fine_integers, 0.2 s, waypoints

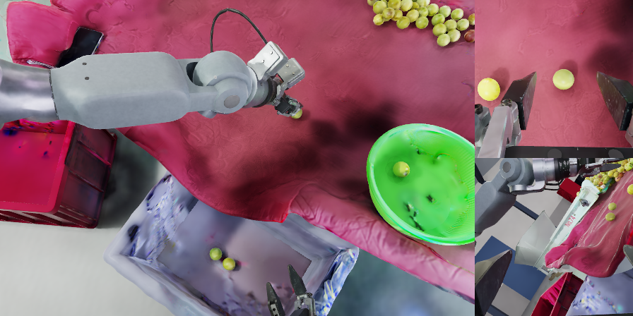R 288 -107 449, 72 67 17, 49 -32 -81, 101. L 669 -9 421, 51 -35 -79, -57 -82 -1, 56. Camera 238 -53 1166, 31 14 -94, 37 -93 -1
28790,-10664,44884,-14969,1619,-11722,10140,66882,-890,42101,26716,-8394,9283,5575

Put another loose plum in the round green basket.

28782,-10659,44872,-14977,1619,-11718,10140,67118,-1006,40641,26730,-8401,9275,5630
